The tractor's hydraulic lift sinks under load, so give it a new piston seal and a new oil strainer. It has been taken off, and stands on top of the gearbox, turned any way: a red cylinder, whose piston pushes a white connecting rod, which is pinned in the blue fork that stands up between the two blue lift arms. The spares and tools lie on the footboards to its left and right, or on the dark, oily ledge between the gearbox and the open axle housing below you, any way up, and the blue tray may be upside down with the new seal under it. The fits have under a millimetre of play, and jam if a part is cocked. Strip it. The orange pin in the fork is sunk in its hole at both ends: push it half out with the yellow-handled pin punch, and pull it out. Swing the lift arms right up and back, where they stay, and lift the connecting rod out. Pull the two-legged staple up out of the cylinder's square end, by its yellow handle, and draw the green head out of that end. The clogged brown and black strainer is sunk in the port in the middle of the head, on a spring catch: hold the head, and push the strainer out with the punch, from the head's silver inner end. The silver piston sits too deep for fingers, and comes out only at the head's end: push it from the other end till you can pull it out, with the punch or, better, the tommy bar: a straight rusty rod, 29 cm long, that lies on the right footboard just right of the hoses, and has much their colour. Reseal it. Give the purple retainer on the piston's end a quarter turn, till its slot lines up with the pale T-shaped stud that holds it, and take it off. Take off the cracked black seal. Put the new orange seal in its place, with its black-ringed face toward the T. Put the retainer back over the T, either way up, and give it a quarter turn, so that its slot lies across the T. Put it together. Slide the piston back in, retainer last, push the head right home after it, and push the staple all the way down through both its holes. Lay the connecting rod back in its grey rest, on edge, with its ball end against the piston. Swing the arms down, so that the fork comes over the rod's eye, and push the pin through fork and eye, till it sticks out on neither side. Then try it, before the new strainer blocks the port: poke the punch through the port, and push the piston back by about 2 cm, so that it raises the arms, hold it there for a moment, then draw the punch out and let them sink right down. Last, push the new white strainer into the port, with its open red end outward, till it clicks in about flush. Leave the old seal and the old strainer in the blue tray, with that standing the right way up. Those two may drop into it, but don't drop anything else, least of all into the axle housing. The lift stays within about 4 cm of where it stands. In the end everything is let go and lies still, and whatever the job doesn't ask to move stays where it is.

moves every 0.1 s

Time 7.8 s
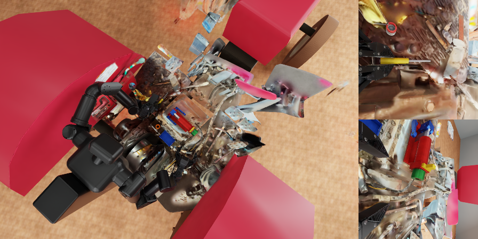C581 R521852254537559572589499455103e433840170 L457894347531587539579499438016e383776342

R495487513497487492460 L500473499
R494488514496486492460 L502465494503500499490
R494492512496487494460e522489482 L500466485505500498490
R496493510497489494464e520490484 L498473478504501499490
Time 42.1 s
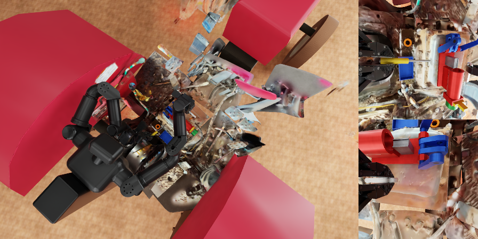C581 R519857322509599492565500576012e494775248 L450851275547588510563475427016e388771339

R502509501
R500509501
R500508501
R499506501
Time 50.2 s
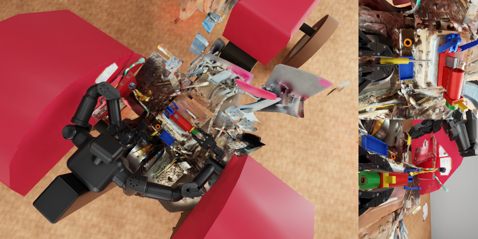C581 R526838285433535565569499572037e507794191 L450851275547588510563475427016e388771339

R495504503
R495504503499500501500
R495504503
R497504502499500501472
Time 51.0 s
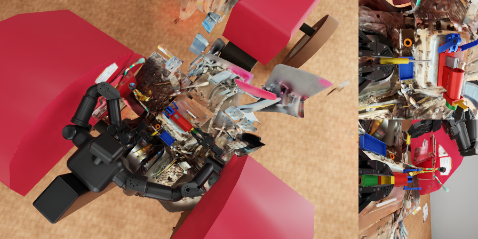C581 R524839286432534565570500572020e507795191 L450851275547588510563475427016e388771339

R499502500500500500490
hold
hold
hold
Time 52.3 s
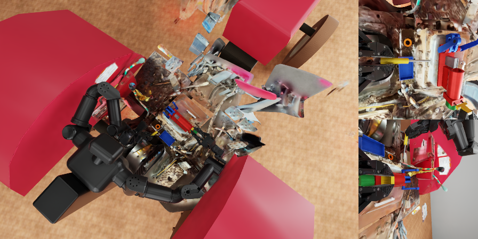C581 R524835286433535565570501571020e507792189 L450851275547588510563475427016e388771339

R500473500
R500473500
R500473500
R501473500
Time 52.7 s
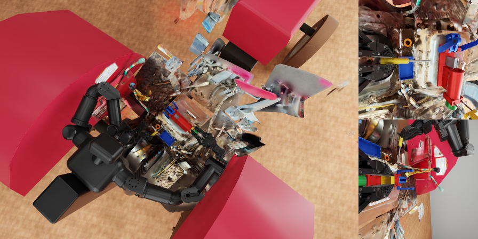C581 R524826286432535565570501572020e508788186 L450851275547588510563475427016e388771339

R514477497498499492490
R526482493494498485490
R525487496494497482490
R517494502495496482490
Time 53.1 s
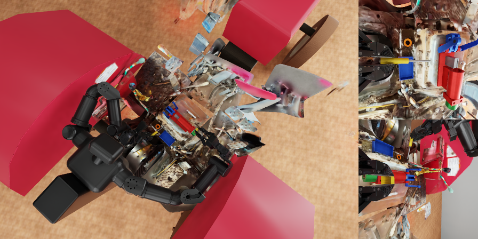C581 R532823284439554559566494574020e509783188 L450851275547588510563475427016e388771339

R512501503495495483490
R512503501494495483490
R514506499494495483490
R515507498494495483490
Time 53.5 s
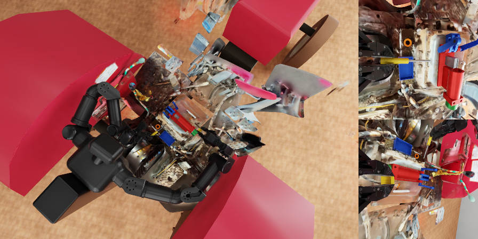C581 R537827283451573549558486580020e510780191 L450851275547588510563475427016e388771339

R517512496494496483490
R519515495494496483490
R520519493494495483490
R522521492495495483490
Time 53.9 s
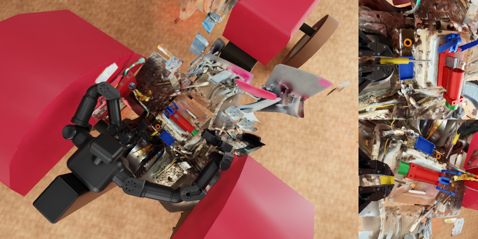C581 R546835280469587538549480585020e510779192 L450851275547588510563475427016e388771339

R515513494497497490490
R514514493498498491490
R519521490498497487490
R515519489498497489490
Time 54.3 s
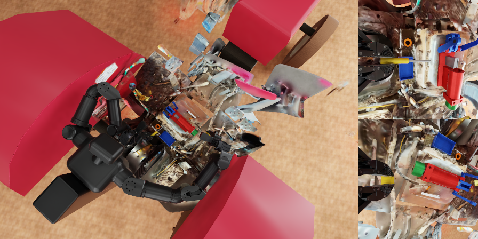C581 R552843277482592534541475588020e510779192 L450851275547588510563475427016e388771339

R514520488498496489490e498508493
R517524488499494486490e498509491
R512519491500496490490
R512519489500494490490
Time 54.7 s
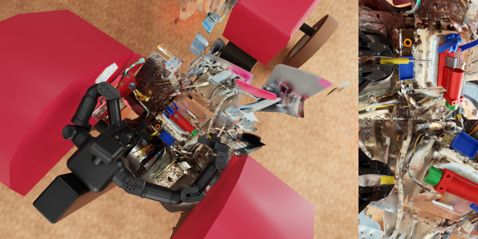C581 R559851274496594533530470591020e510782189 L450851275547588510563475427016e388771339

R515524488501491486490
R510519488500494492490
R507517489499492493490
R513520490499488489490
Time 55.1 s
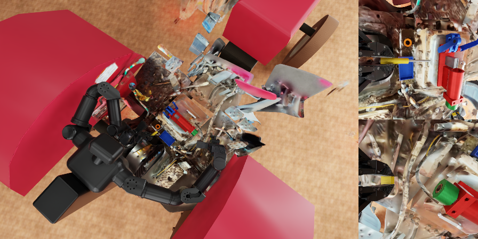C581 R563858270505594533516466593020e509783187 L450851275547588510563475427016e388771339

R510524488497485490490
R509522489496485492490
R508517492496484493490
R507512493495484494490
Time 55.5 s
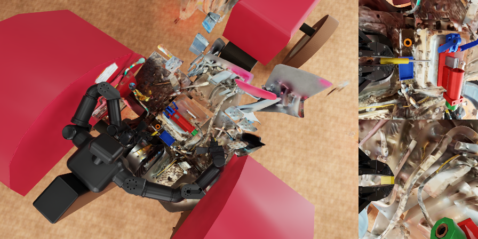C581 R566870265510595529486472595020e510784193 L450851275547588510563475427016e388771339

R506508494495484494490
R506506495495483494490
R506504494496483494490
R506503495496483495490
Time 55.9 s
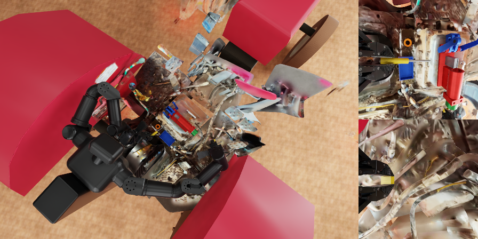C581 R568873262511596526463480591020e510783200 L450851275547588510563475427016e388771339

R509508491495483494490
R511512491495484493490
R512519487495485493490
R513521488496487494490
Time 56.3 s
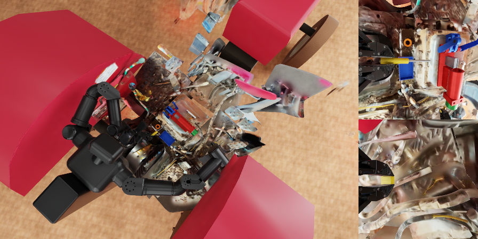C581 R573880256515596522439492579020e510782204 L450851275547588510563475427016e388771339

R510518489496490495490
R509514489497488495490
R508511490499487496490
R506507489499490497490
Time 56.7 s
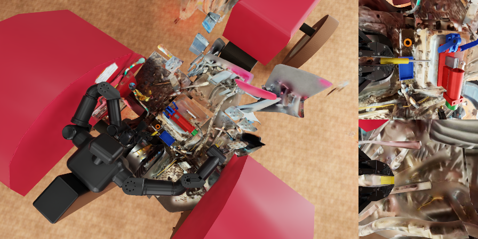C581 R576886253517596521427498569020e510784203 L450851275547588510563475427016e388771339

R504507493499495498490
R502508498
R501508500
R501506500
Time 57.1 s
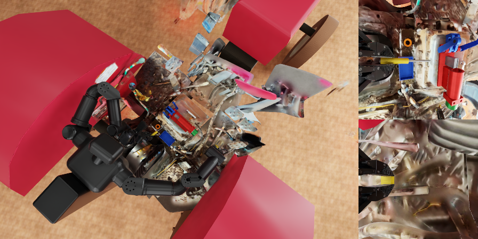C581 R577889252518596521424500565020e510785203 L450851275547588510563475427016e388771339

R501505500
R501505499
R501505499
R501505500
